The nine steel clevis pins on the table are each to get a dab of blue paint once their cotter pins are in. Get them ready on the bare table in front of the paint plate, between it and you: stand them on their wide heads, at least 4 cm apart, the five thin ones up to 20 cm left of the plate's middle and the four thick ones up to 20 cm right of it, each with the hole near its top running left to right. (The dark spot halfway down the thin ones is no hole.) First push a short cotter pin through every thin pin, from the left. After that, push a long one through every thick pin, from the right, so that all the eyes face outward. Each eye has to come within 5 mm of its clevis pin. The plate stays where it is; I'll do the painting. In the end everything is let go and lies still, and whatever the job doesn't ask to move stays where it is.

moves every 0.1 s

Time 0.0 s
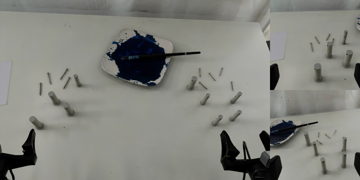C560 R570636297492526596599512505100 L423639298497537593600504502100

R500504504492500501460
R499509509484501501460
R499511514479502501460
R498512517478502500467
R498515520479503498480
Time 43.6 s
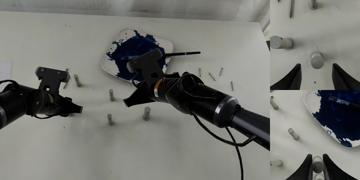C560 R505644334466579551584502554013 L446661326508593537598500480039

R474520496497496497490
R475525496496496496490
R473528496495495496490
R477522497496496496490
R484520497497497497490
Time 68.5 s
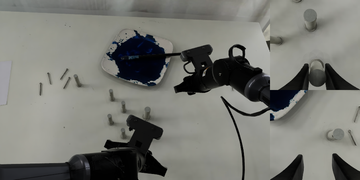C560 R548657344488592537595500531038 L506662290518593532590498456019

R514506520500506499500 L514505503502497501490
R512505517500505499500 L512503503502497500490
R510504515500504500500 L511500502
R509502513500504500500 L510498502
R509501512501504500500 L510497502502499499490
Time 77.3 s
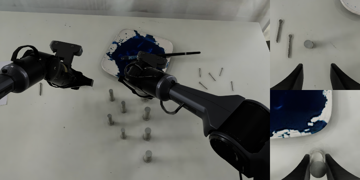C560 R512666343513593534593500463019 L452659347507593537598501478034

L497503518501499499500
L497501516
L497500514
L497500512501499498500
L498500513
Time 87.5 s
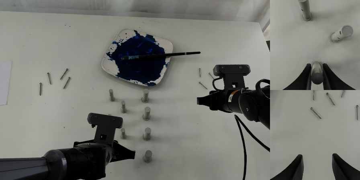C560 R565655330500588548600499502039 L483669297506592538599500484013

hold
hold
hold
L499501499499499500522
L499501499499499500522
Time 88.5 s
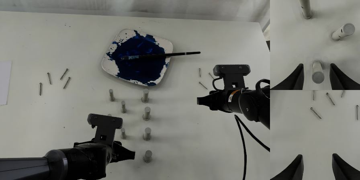C560 R565655330500588548600499502039 L483670297506593537599500485033

hold
L501499501
L501499501
L501499501
L502499501
hold
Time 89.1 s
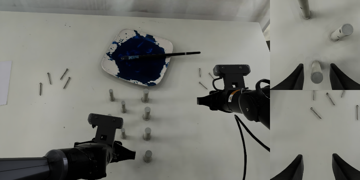C560 R565655330500588548600499502039 L483669297506593537599500485033

hold
hold
hold
R498503509495496497484 L497486502500497499540
R497505517491491494484 L494471504500493499540
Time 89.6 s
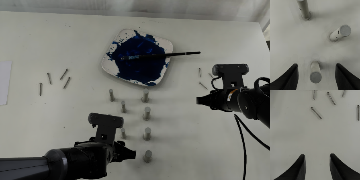C560 R565656331500589546600498504028 L483667297506593537599499486057

R498503515492492494491 L494472504500494499540
R498503514492491494500 L490474514498490498533
R498504515491491494500 L487477524497486497520
R498504516491490494500 L487478526497486497507
R498505516491490495500 L487479528497486496500
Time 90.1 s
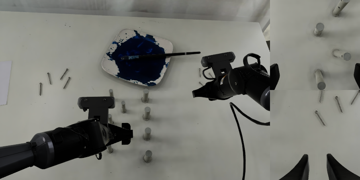C560 R564658339502594535598491518023 L480658305504593535600495503099

R498506516490489495500 L487480531497486496500
R498506515491490495500 L487481532497486495500
R498506515491490496500 L487482532496487495500
R497506515491490497500 L486483533495487495500
R497506516490489497500 L485483534495487494500
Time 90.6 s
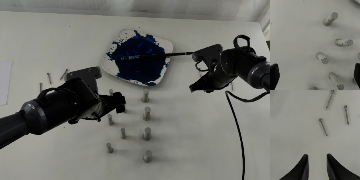C560 R563662346503597523593489534023 L476649320504595532597488523099

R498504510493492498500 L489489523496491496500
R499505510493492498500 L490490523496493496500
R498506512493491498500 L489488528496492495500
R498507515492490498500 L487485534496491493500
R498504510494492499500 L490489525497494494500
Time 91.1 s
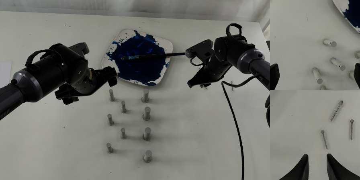C560 R562666352503599515588490547023 L471644332508596528592482536099

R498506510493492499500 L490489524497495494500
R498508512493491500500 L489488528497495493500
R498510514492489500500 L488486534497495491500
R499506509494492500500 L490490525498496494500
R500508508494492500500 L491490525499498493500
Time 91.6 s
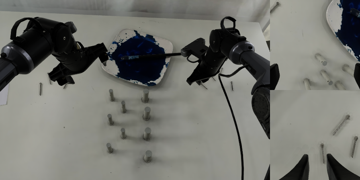C560 R562671357502600506581495558023 L467639345516595526586474543099

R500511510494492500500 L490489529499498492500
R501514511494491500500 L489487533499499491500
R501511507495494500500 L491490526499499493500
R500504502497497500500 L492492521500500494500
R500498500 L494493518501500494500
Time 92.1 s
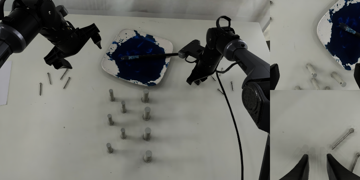C560 R562677361502600501576498565023 L464635357525593526583465545099

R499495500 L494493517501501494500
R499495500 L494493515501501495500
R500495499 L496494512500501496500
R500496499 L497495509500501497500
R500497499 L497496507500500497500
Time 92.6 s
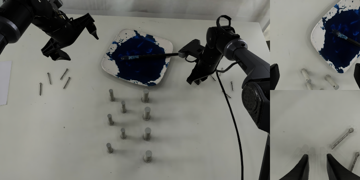C560 R562676361502600500576499565023 L462633362530591527581460544099

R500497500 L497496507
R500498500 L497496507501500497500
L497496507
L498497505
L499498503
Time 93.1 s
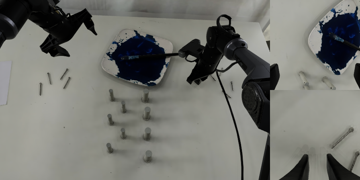C560 R562676360502600500576499565023 L461632365533590528579458544099

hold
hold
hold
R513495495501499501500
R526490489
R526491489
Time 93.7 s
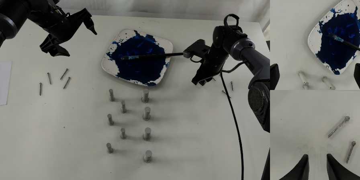C560 R567673358501600499576500565023 L461632366533590528579457544099

R527495490502500500500
R524499491
R523501491
R519501493
R515504495
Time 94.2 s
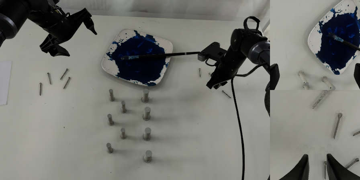C560 R576672354501600500576499565023 L461632366533590528579457543099

R512506496
R509508497
R508507498
R507506498
R507506498
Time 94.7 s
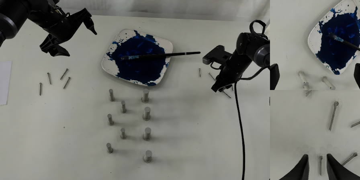C560 R580674352500600500576500565023 L461632366533590528579457543099

R507506498
R506505499
R504504500
R501503500
R500502501
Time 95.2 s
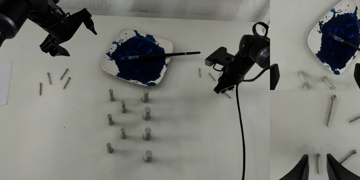C560 R582675351500600500576500565023 L461632366533590528579457543099

R500502500
R500502501
R500502501
hold
hold
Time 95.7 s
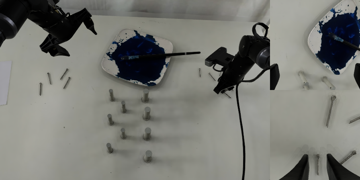C560 R582675351500600501576499565023 L461632366533590528579457543099

hold
hold
hold
R501504499501500502500
R502507498502501503500
R503509498502501503500
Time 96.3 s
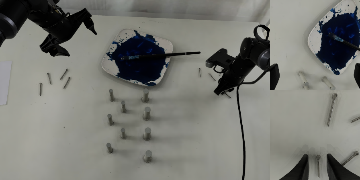C560 R583677351498600502576500565023 L461632366533590528579457543099

R502508499502501503500
R501507500
R500508500
R500509500
R500507500
